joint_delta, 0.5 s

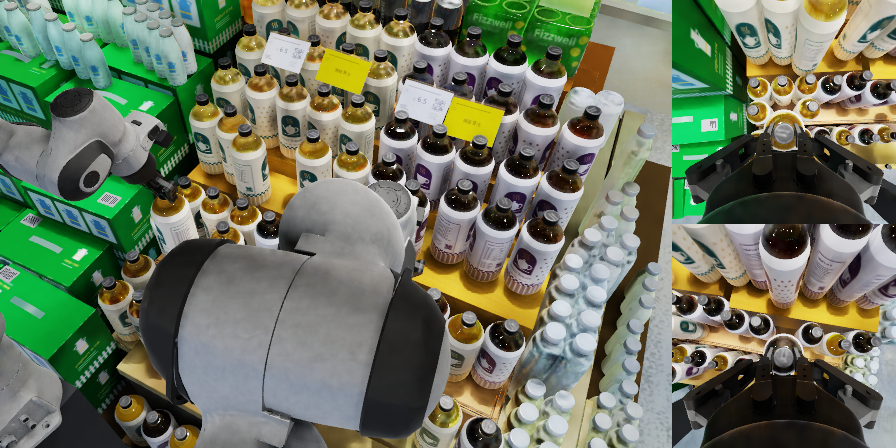R joints 5 -3 5 -152 0 169 -45, 495 -220 157, 33 5 -94, 16 -99 0, 28. L joints 2 -11 -4 -161 -3 169 -43, 454 288 165, 34 -1 -94, -4 -100 0, 28. Camera -91 -405 996, 58 30 -76, 46 -89 1

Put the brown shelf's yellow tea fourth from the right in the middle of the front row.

R508660476576428585550472 L498680519556571626448472
